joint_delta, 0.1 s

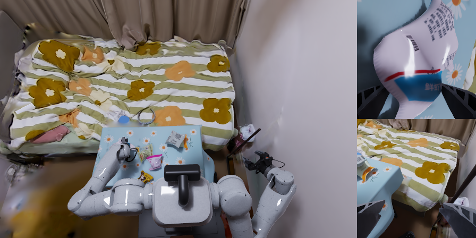R joints -131 -75 151 -121 10 29 72, 250 -413 241, 75 31 -58, 37 -93 -2, 79. L joints -85 34 112 -101 -150 -29 45, 389 336 40, 44 3 -90, 89 14 44, 64. Camera -113 29 1383, 47 -3 -88, -3 -100 2

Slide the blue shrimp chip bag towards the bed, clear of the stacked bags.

L470511514516508503515497
